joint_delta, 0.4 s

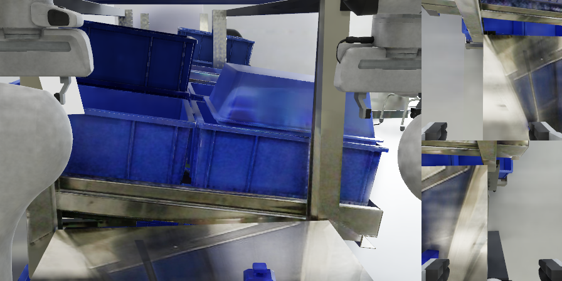R joints -1 -40 -1 -156 1 115 44, 326 -307 295, -3 2 -100, -1 -100 -2, 78. L joints 0 -41 -1 -157 0 116 44, 327 298 328, 0 1 -100, 0 -100 -1, 78. Camera -470 73 451, 97 -8 -24, -8 -100 0

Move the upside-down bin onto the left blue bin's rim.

R475518548498414524539500 L521525453503596529483500
